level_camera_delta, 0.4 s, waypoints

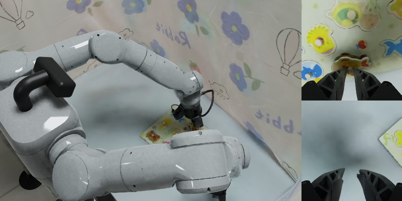R 221 1039 413, -1 100 0, -2 0 100, 27. L 184 1076 708, 23 97 -4, -34 12 93, 11. Camera 1112, 0 79 62, 100 0 0

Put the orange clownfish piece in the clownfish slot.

R500500500500500500501 L500503498500501499489
